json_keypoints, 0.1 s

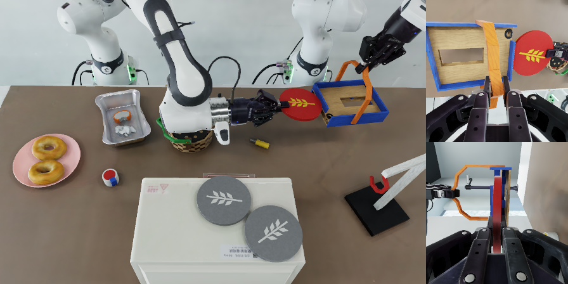R 422 196 196, -17 99 -2, 2 -2 -100, 11. L 394 386 313, 1 -33 -94, 18 -93 33, 19. Camera 1059 -40 887, -59 4 -80, 2 100 3
{"right": {"points": [441.8, 77.3, 198.4, 421.5, 195.9, 211.6, 422.0, 195.4, 180.8]}, "left": {"points": [392.9, 425.9, 426.4, 397.8, 368.0, 319.6, 390.8, 403.8, 306.8]}}

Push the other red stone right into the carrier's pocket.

{"right": {"points": [445.3, 97.4, 188.8, 425.0, 215.7, 199.0, 425.2, 215.8, 179.0]}, "left": {"points": [393.8, 423.6, 427.5, 397.6, 372.8, 318.4, 393.9, 391.7, 311.4]}}
